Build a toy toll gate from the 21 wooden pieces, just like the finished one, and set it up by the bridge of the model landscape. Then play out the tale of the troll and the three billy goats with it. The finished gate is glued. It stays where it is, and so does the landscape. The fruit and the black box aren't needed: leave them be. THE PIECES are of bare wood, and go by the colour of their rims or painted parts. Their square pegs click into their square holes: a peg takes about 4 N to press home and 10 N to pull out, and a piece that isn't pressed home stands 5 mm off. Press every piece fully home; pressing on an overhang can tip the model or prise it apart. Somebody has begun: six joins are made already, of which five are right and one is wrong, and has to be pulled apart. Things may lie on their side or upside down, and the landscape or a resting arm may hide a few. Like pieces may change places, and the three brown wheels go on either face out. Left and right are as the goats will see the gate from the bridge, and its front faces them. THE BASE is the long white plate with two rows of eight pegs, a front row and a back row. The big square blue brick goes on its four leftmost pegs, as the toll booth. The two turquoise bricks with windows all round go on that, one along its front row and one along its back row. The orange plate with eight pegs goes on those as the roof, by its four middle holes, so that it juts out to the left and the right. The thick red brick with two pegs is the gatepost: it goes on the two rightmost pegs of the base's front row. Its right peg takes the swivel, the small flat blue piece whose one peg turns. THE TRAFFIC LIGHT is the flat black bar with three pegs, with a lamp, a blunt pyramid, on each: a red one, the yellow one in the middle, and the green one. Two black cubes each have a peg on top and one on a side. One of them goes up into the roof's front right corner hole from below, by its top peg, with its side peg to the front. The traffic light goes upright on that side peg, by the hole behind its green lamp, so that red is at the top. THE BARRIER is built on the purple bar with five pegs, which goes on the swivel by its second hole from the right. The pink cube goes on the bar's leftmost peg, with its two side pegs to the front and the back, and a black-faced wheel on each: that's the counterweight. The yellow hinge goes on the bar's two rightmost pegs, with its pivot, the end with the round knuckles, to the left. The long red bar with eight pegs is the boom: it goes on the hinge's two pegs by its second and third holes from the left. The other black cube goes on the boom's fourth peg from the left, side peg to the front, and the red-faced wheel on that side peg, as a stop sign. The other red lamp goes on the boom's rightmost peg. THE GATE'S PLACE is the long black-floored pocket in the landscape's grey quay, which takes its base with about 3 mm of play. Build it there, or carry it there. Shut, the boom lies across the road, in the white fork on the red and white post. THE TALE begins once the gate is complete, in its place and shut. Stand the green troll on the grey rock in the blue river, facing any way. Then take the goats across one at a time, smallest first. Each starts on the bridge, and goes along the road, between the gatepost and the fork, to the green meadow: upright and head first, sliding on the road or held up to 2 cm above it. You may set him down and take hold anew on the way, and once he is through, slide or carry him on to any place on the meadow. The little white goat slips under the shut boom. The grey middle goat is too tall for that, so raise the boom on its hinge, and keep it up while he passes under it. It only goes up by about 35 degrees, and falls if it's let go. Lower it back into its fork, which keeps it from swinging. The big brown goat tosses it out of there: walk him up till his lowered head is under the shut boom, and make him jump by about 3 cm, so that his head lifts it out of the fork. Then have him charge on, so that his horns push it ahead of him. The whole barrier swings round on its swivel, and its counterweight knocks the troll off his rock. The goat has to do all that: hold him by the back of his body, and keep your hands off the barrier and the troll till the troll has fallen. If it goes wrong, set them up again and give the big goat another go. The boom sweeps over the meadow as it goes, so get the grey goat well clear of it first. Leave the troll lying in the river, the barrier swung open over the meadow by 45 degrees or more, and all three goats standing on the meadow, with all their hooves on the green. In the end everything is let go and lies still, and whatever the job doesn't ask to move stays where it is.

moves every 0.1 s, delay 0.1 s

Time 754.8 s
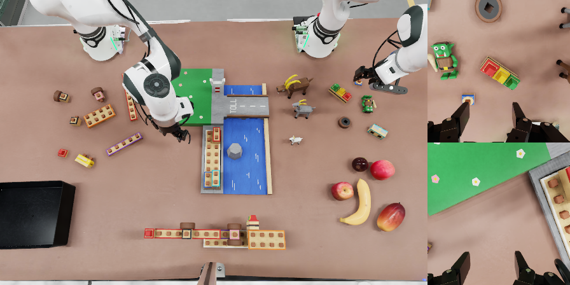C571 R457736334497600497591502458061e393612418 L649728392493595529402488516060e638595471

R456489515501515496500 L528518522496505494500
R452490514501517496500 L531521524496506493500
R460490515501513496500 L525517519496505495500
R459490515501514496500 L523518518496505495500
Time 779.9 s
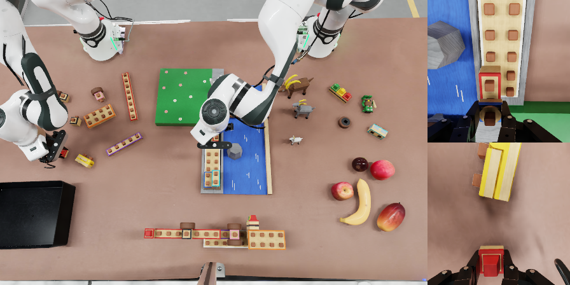C571 R336761326500600499476499403031e366614405 L500745346501597525400501502031e573633412

hold
L501500500
L500500500
L500501500
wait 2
L500502500
L500502500
L500502500
L500503500
L500503500
L500503500
L499502500
L499501499
L499501499
hold
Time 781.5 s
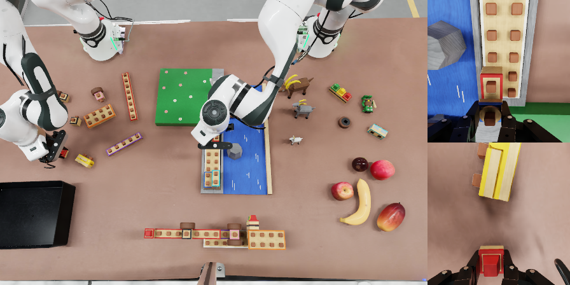C571 R336761326500600499476499403031e366614405 L501745346502597525400501502031e573633412

hold
L499501499
L499502499
L499503499
L499503499
L499505499
L499506499
L499506499
L499506499
L499506499
L499506499
L499506499
L499506499
L499506500
L499506500
L499506500
L499506500
L499506500
L499506500
L499506500
L499503500
L500501501
L500498501
L500496501
L500496501
L500497501
L500497501
L500497501
L500497501
L500497501
L500497501
L500497501
L500497501
L500497501
L500497501
L500497501
L500497501
L500497501
L500497501
L501498502
L501499502
L501499502
L502500502
L502500502
L502500502
L502501502
L502501502
L502501502
L502501502
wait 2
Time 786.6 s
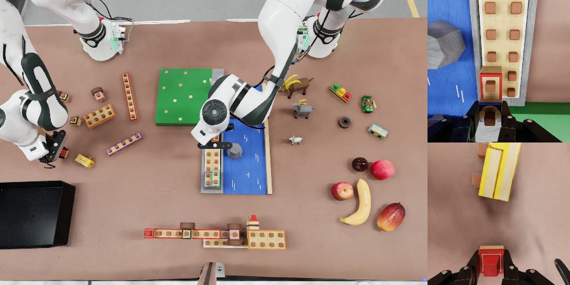C571 R336761326500600499476499403031e366614405 L501746346501597526400501502031e573633412

L500501500
hold
hold
hold
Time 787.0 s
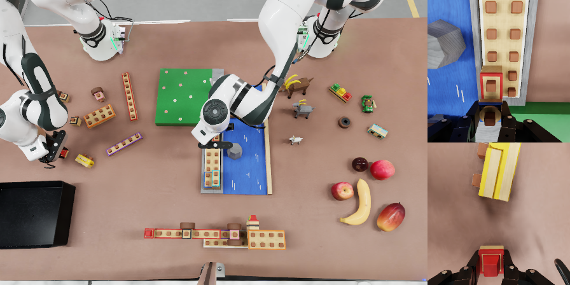C571 R336761326500600499476499403031e366614405 L501746346501597525400501502031e573632413

L499501500
L499502500
L499503500
L499503500
L499505500
L500506500
L499505500
L499504500
L499503500
